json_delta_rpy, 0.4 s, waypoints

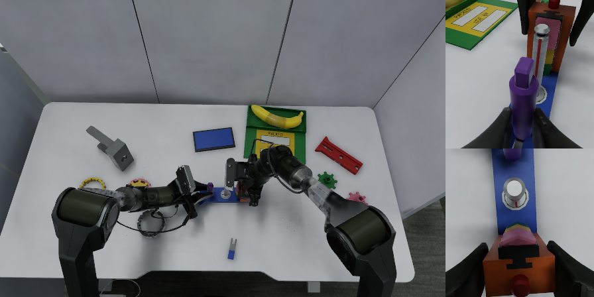R 348 -42 70, 2 26 -96, 100 0 2, 46. L 340 64 49, 30 -81 -50, -94 -35 0, 18. Camera 17 27 952, 46 0 -89, 3 -100 2

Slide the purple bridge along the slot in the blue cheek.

{"right": {"position": {"x": -12.3, "y": -4.3, "z": -18.8}, "rotation": {"roll": -2.0, "pitch": 3.0, "yaw": 0.6}, "grip": 0.00}, "left": {"position": {"x": -1.8, "y": -7.7, "z": 2.8}, "rotation": {"roll": -0.9, "pitch": 0.1, "yaw": -1.2}, "grip": 0.00}}
